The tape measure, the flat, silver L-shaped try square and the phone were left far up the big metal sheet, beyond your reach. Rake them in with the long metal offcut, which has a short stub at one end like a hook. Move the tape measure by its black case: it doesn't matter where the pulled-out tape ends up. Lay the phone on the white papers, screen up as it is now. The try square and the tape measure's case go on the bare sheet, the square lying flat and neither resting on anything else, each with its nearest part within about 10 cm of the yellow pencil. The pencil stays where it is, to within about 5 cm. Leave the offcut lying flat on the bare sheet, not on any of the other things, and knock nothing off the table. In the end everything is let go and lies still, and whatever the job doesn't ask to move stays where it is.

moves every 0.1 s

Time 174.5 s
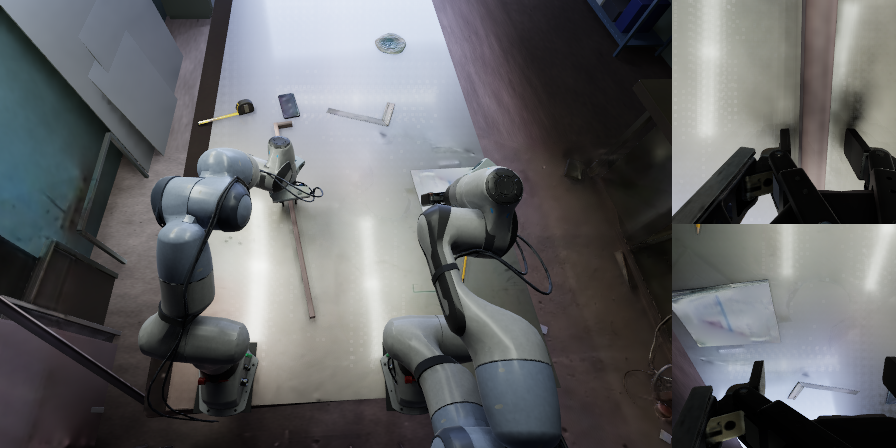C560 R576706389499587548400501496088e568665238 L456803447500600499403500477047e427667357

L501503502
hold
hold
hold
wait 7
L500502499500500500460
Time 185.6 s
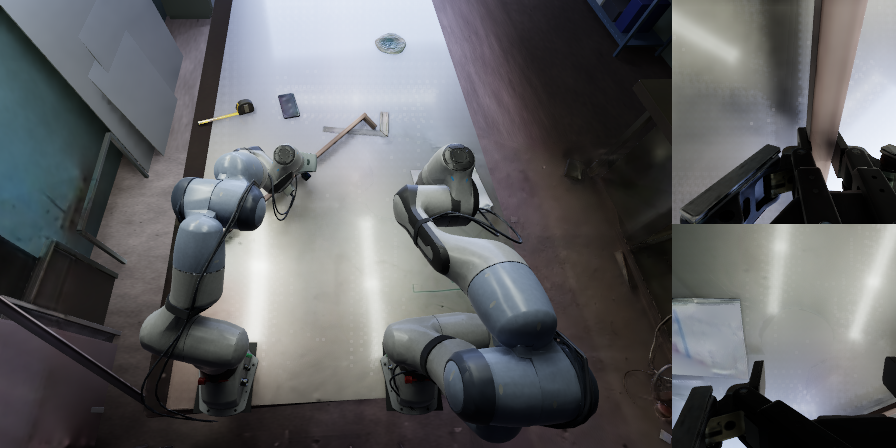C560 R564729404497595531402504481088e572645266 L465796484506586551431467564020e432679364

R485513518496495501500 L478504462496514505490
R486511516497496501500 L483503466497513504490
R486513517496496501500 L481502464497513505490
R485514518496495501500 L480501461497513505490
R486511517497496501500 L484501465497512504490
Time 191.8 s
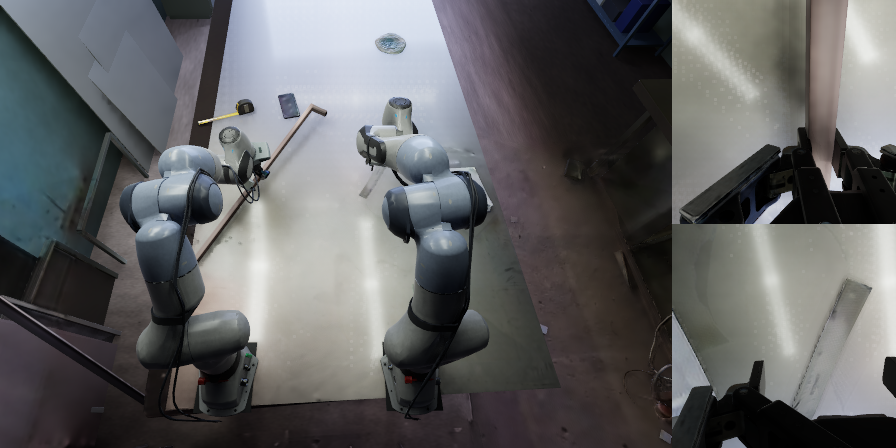C560 R548775467499600503401499515088e554662355 L425794475508595529413493548020e410670359

R504514531497513499500 L501510551512481492490
R504515533497514500500 L500510555513480491490
R504512528497513500500 L499509549512482492490
R505514531497513499500 L498510552513481492490
R505515534497514499500 L497510555514480492490
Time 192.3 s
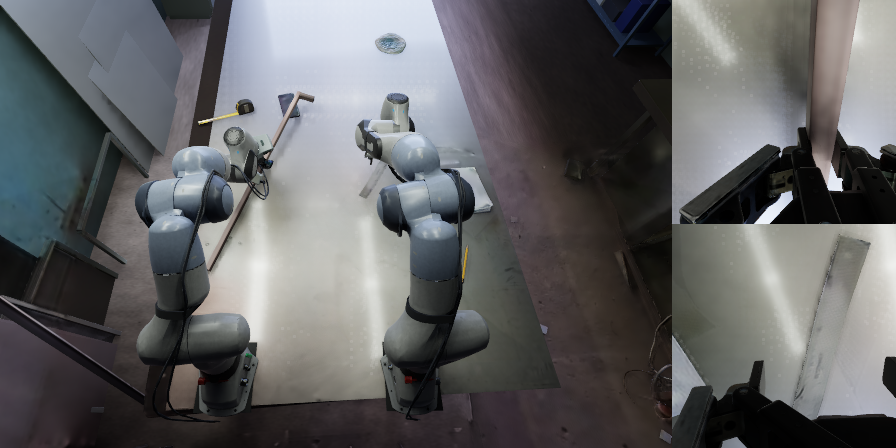C560 R548780477499600502404499527088e553673364 L426794489506590542405492531020e414677364

R504512530497513499500 L496510549513482492490
R504513531498513499500 L496510550513482492490
R505513530498513499500 L495510549513482493490
R505511528498512499500 L494510547513482493490
R506508522498510499500 L495510539510486494490
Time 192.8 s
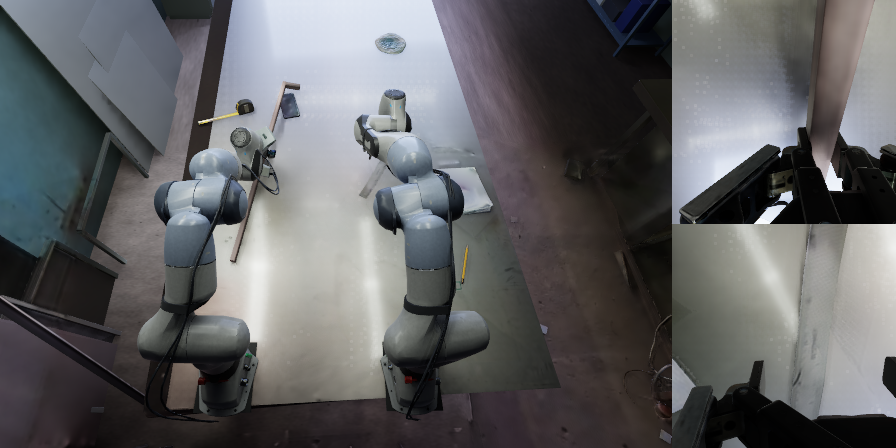C560 R547786487499600501407499537088e553686371 L426794503502585553401494514020e420686369

R506505518499509499500 L495510534510488494490
R506503515499508499500 L493509531509489495490
R506501512499508499500 L491509528509489495490
R507500510498507499500 L491509526508490495490
R507500508498507499500 L493509523508490495490
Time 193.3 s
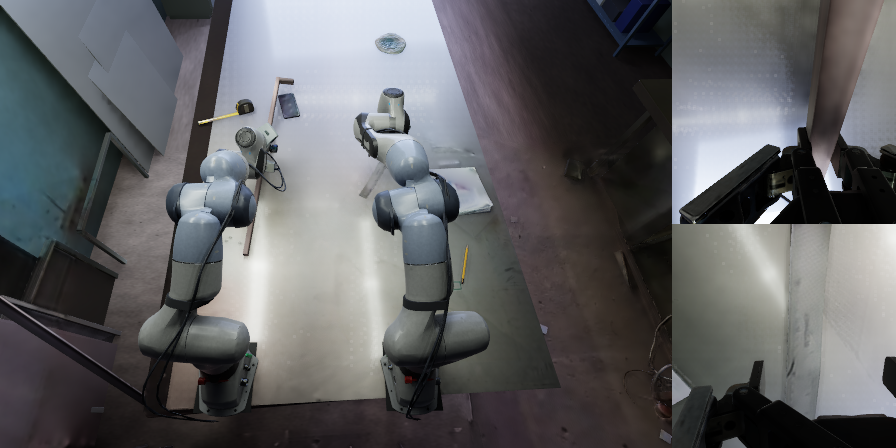C560 R547788492499600501409499541088e553693375 L426794510500582558400495506020e423692372

R508500507498506499500 L493509522507491495490
R508500507499506499500 L493509521507491496490
R508500507499506499500 L493509520507492496490
R507499505499506499500 L493509518507492496490
R507498503498506499500 L493510514506493496490
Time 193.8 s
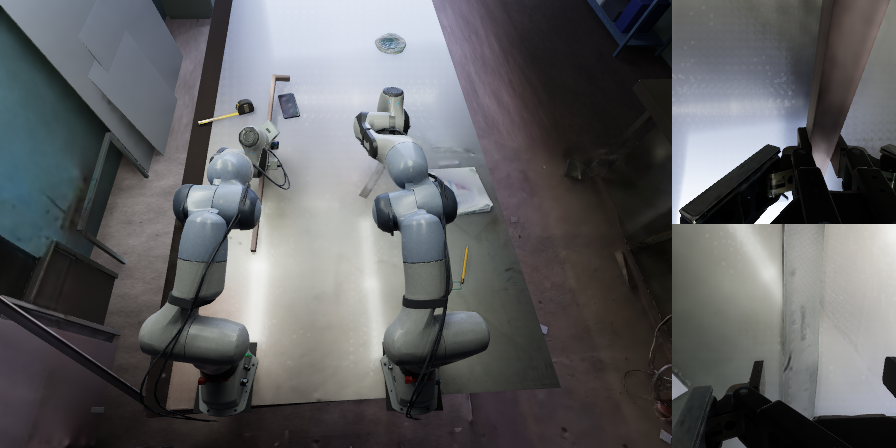C560 R547789495499600501410499543088e554698376 L427794514497580561400496500020e426697373

R507497502498506499500 L492510511506494496490
R508497501498505499500 L492509509505495496490
R508497501499505499500 L491509509505495496490
R509497500499505499500 L491509508504495496490
R508497500499504499500 L492509507504496497490
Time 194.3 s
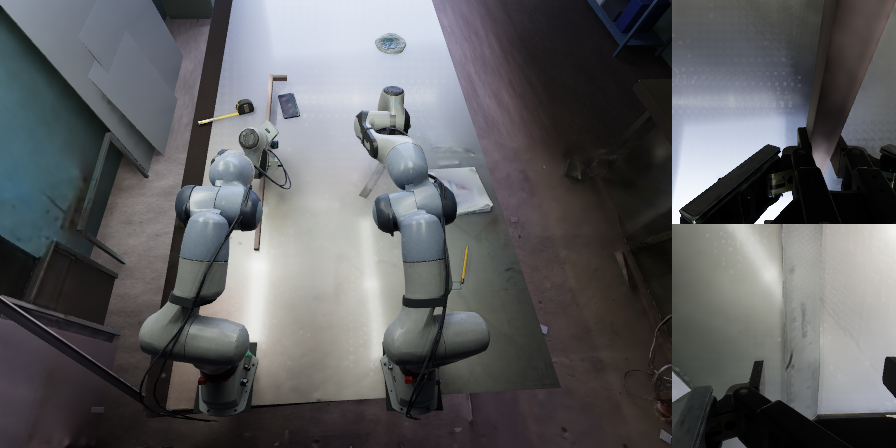C560 R548789495500600500411499546088e554700377 L425795516497578563400499497020e426699374

R505498499 L495507505503498498490
R502499500 L498503503
hold
L500497501
L500496500
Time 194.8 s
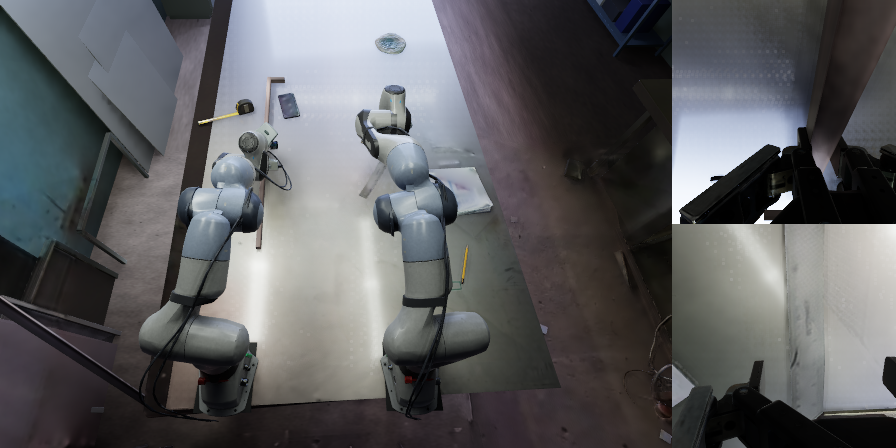C560 R549789495500600500412500548088e555701377 L425797518497576565400500495020e426702374

L499498498
L499500497
L499500497
L500501497
L501501497
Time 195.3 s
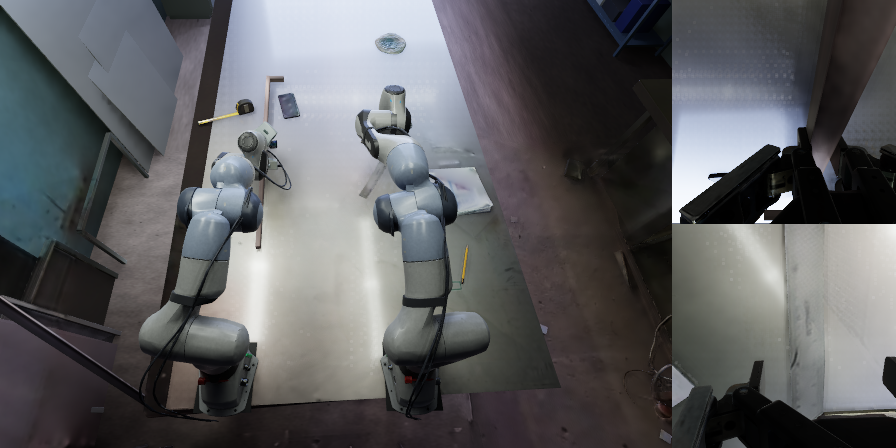C560 R549789495500600500412500548088e555701377 L424796518497576565400500495020e426702374

L502501497
L502500497
L501500497
L500500497
L500500497
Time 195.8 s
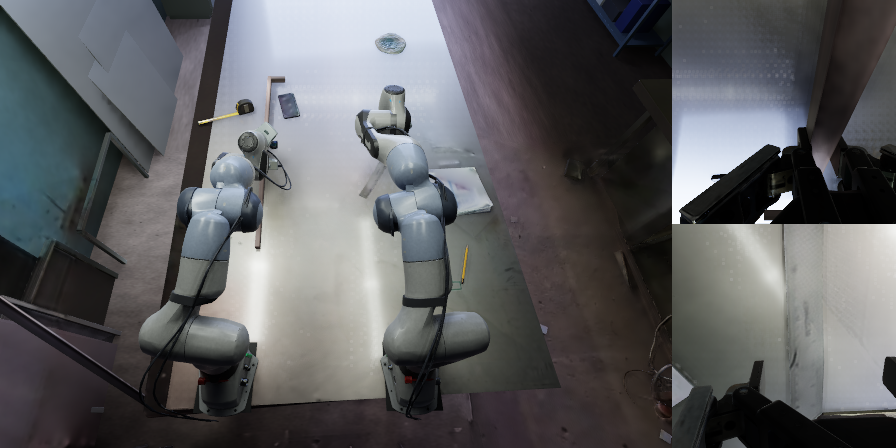C560 R549789495500600500412500547088e555701377 L425796518498576565400500496020e426702374

L499500497
L500499497
L500499498
L500498498
L500498499
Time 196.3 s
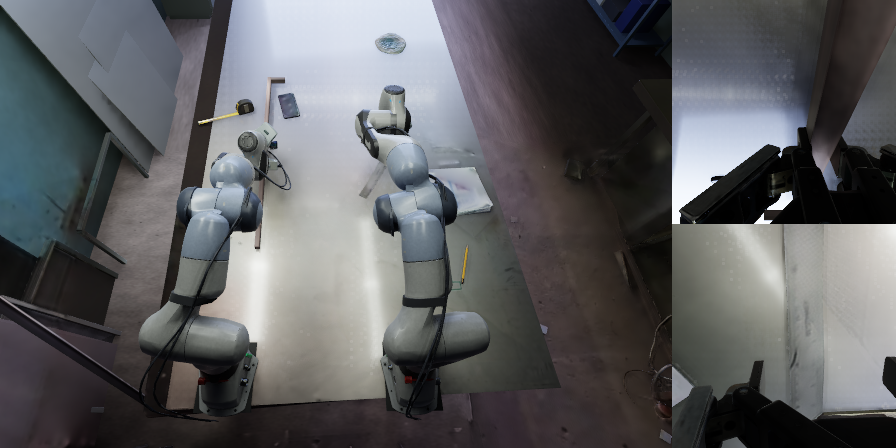C560 R549789495500600500412500547088e555701377 L425796517498577564400500496020e426702374

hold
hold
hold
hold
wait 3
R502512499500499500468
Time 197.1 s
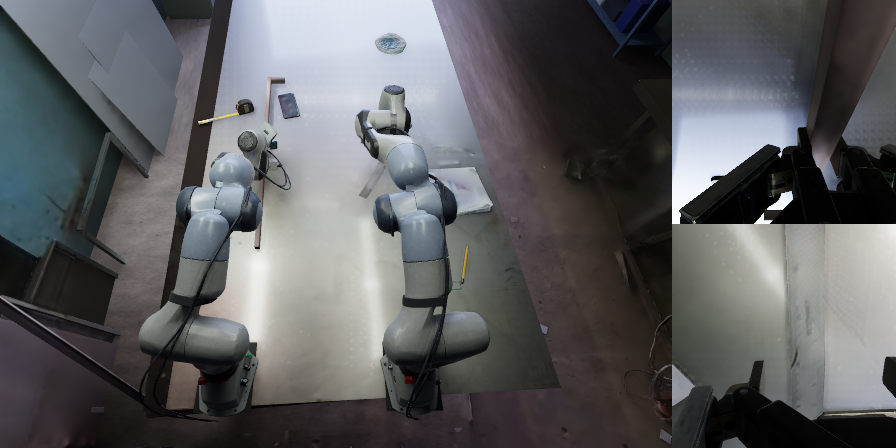C560 R549789495500600500412500547088e555701377 L425796517498577564400500496020e426701374

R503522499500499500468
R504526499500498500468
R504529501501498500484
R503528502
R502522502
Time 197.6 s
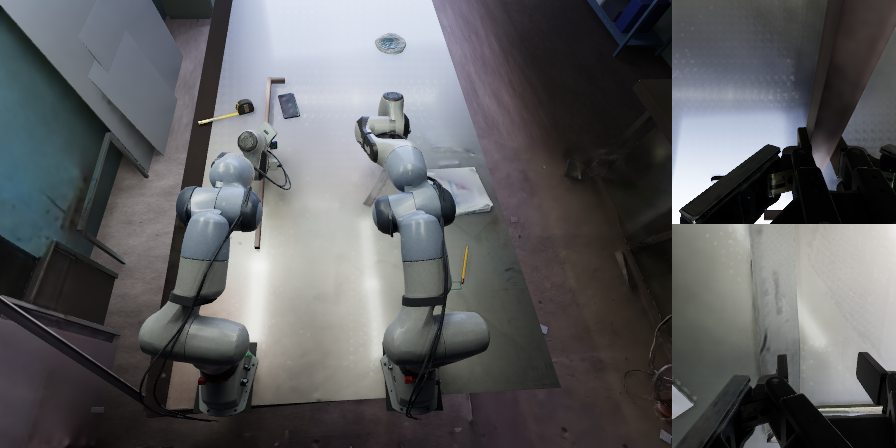C560 R550796494501600499412502547056e554703378 L425796517498577564400500496020e426701374

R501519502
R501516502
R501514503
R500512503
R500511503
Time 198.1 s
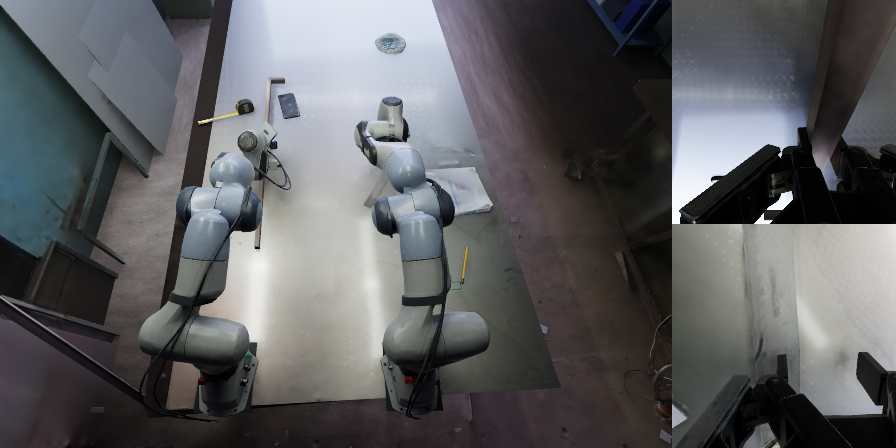C560 R550801494501600499412502547056e554705378 L425796517498577564400500496020e426701374

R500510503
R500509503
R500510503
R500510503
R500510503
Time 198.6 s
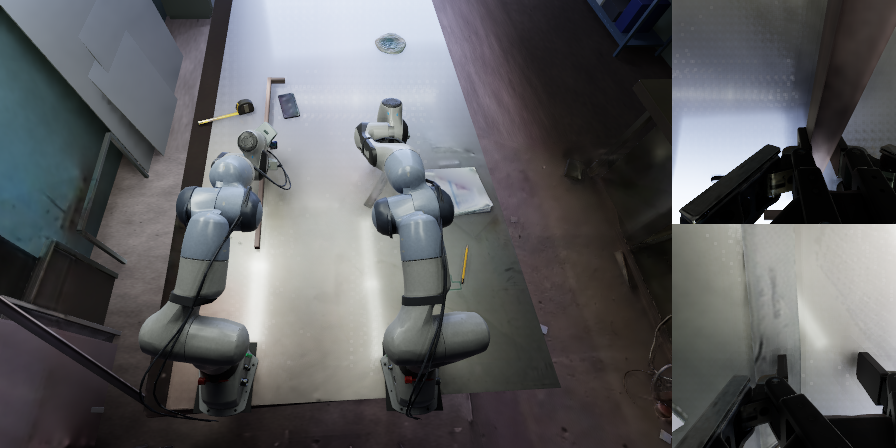C560 R550802494502600499412502547056e554706378 L425796517498577564400500496020e426701374

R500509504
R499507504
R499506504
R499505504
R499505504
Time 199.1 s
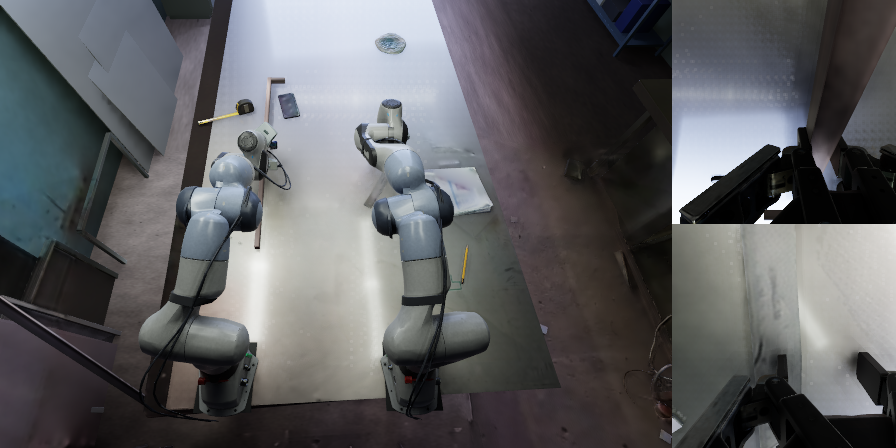C560 R550803494502600499412502547056e554707378 L425796517498577564400500496020e426701374

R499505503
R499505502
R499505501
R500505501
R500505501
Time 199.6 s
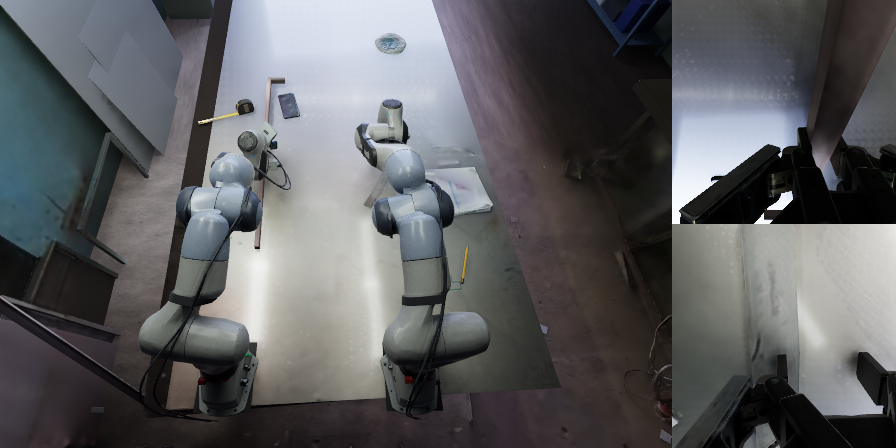C560 R550803495501600500411501546057e555706378 L425796517498577564400500496020e426701374

R500505500
R500505500
R500505500
R500505500
R500505500
R501494499
R502482497
R508482487
R512482478
R515482470
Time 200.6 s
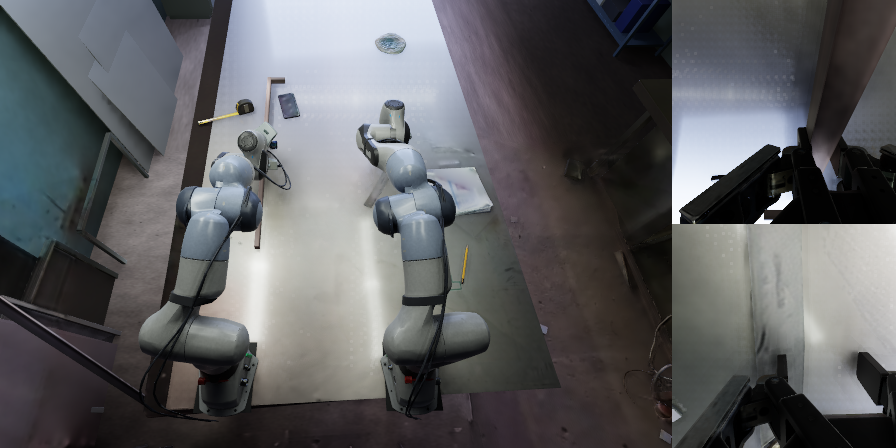C560 R551803495501600502411500545057e555705378 L425796517498577564400500496020e426701374

R512482469497500501500
R509486470497500501500
R507491474
R505495478
R503496481
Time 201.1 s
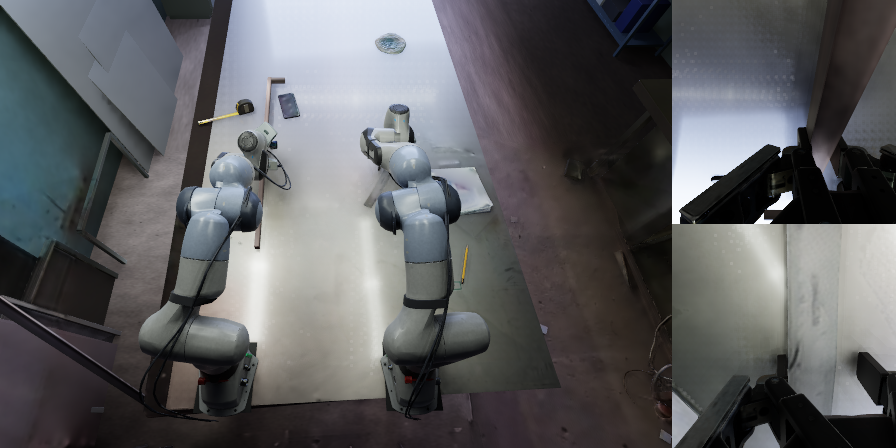C560 R555804489501600501410500545057e555696376 L425796517498577564400500496020e426701374

R501495484
R500495486
R500497486
R500498486
R500500486
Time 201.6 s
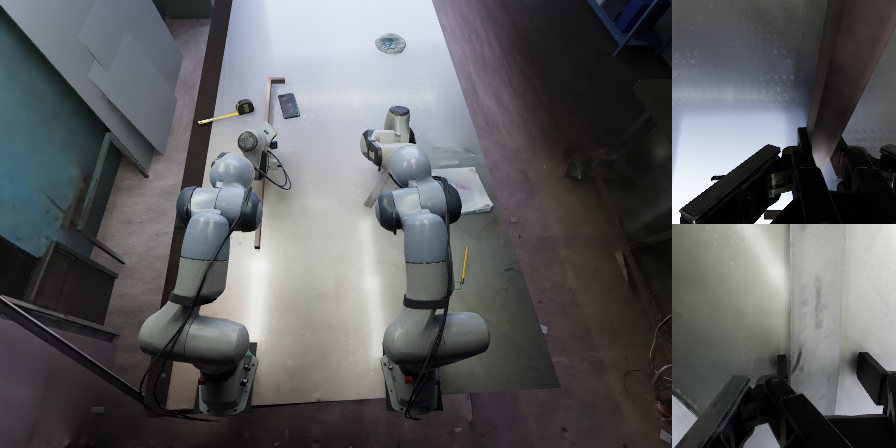C560 R556804489501600502410500545057e555695376 L425796517498577564400500496020e426701374

R500502486
R500502486
R500501486
R500501486
R500502486
R500502486
R500502486
R500502486
R500502486
R500502486
R500502486
R500502486
R500502486
R500502486
R501500489498500501460
R502499492498500501460
R503498494498501501460
R507499495497501500460
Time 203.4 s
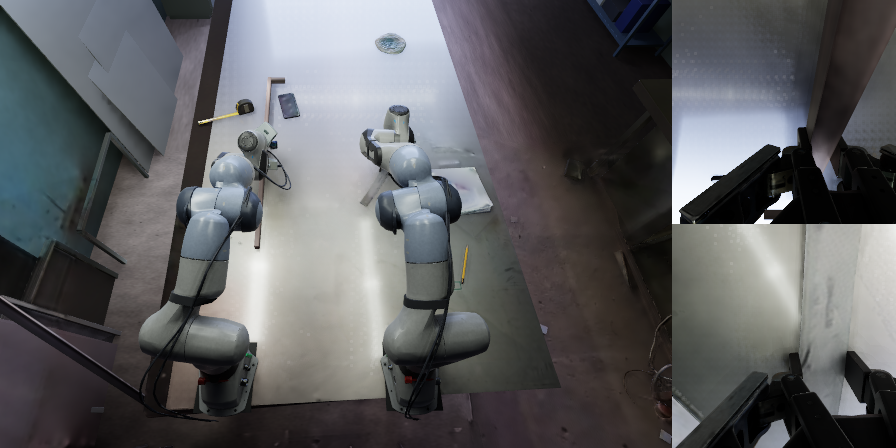C560 R555803489500600502410499544039e555695375 L425796517498577564400500496020e426701374

R507500495497501500462
R507500495497501500462
R506500495497501500462
R505500495497501500490
R505500494497501500490
R504500495497501500490
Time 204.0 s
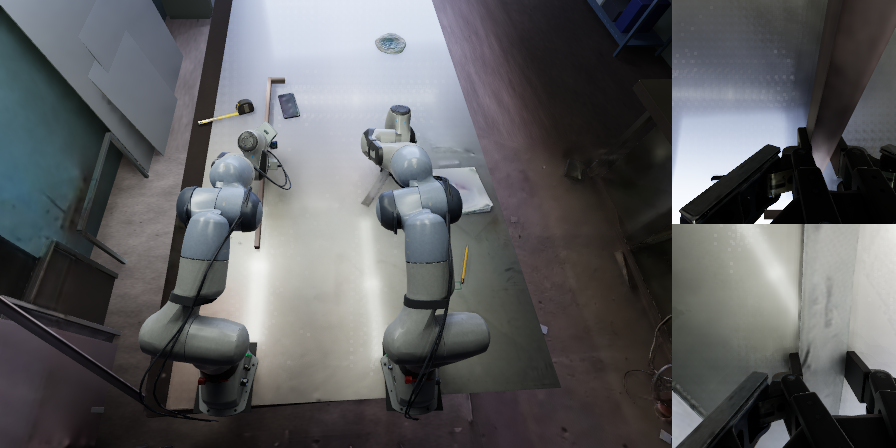C560 R556803489500600501410499544038e556695376 L425796517498577564400500496020e426701374

R503500496
R501500498
hold
hold
hold
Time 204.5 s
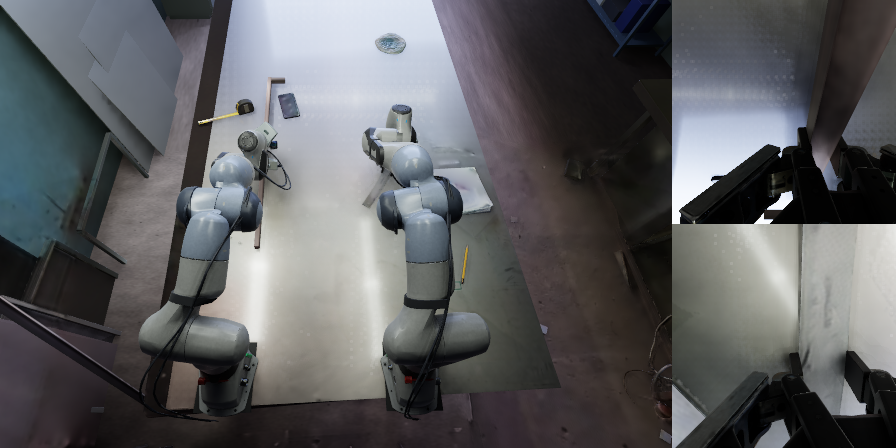C560 R557803488500600500411500545038e556696376 L425796517498577564400500496020e426701374

hold
R499485500 L503502499496500500490
R499470500 L506503499493500500490
R499465500 L507504499492499500490
R500453494501495500490 L511503496490501499490
R500445487501491500490 L515503493489502499490
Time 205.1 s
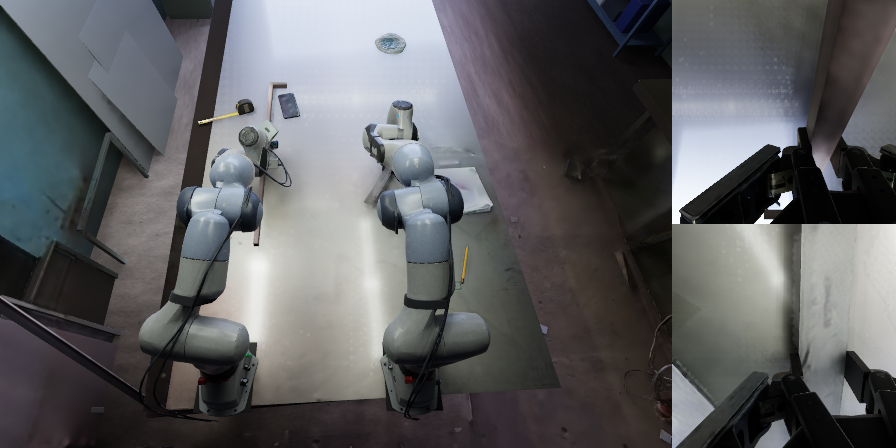C560 R557798488500600499410500543038e557694375 L426797516498581559400500497020e426701374

R501450484501490500490 L513503493491502499490
R503459473501486500490 L519503487492504499490
R505469463501481499490 L524503482493506500490
R505478456501477499490 L531503475492509500490
R504482454502475500490 L535502468491510500490
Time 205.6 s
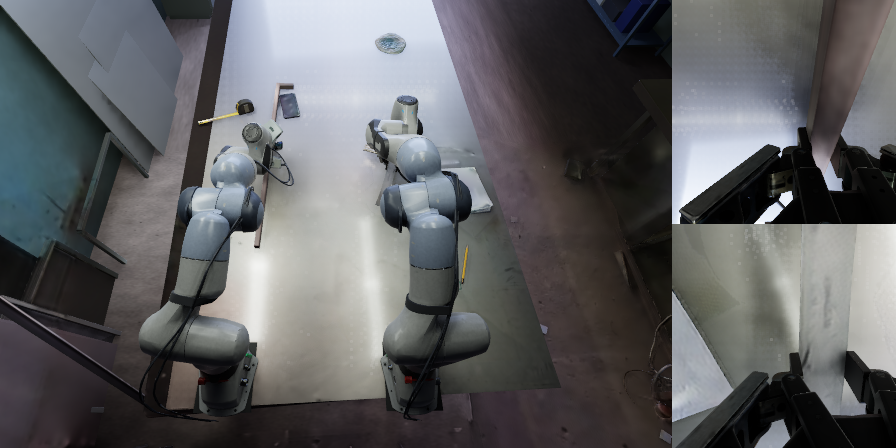C560 R559790482500600498403501523038e557683370 L431798515500584555400499502020e427700374

R503483453502474500490 L538500460490511500490
R503483452502474501490 L540498454489512500490
R503482452503473501490 L541496449489513501490
R503482453503473501490 L541496445488514501490
R503481453504473501490 L540496442488515501490
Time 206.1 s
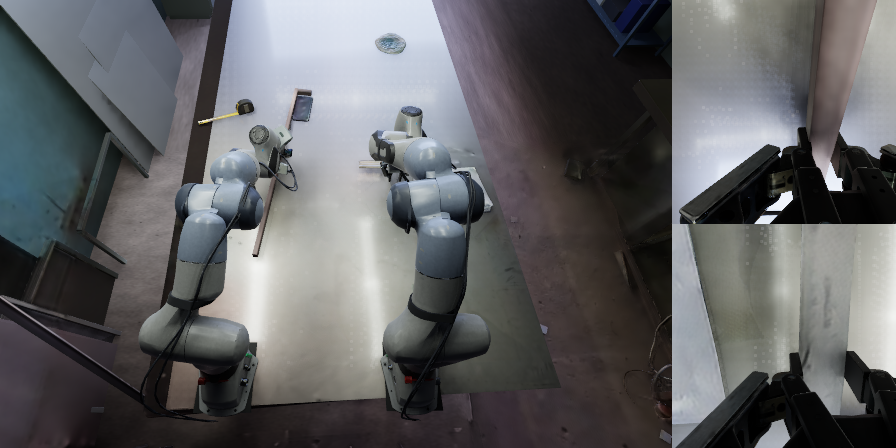C560 R561791468500600496400499491038e559672364 L444799505507587549401499515020e428693371

R503481453504473500490 L539497440488515501490
R503482453504473500490 L537497438489515502490
R503482452504473500490 L535497437489515502490
R503482453504473500490 L533497435489515502490
R504482453504473500490 L531496435489515503490
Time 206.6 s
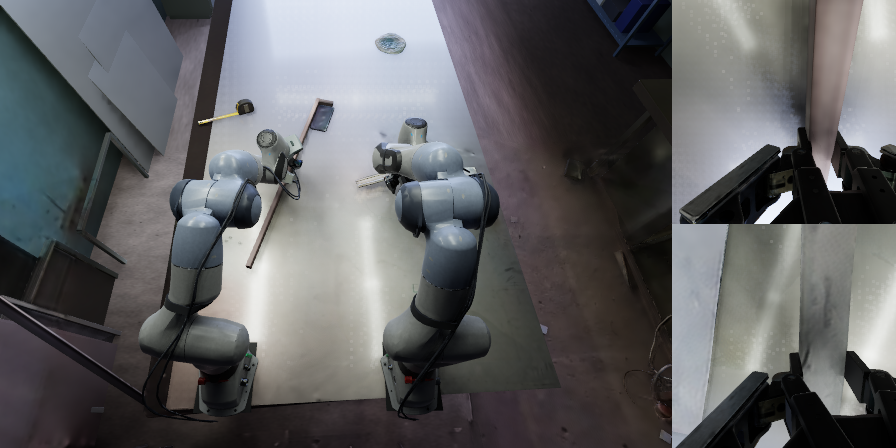C560 R563790456500600496408498462038e562663357 L455799492511590541404499529020e429684368

R504482453504473500490 L529496433488515503490
R504482453504473500490 L527495433488515503490
R504482453504473500490 L525495432489515503490
R504483453504473500490 L524495431489515504490
R504483454504473500490 L522496430489515504490
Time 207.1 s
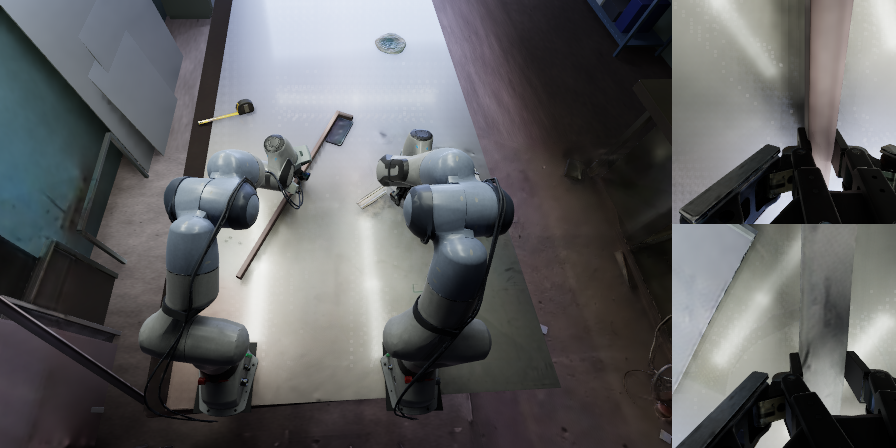C560 R566790443499600496425497434038e565656349 L465799476514594532410499543020e430676363

R504483454505473500490 L520496428488515505490
R504490454505473500490 L518495428488515506490
R504496454505474499490 L516495427488515506490
R503510463505480499490 L514494429489514506490
R501522472504487499490 L512494431489514507490
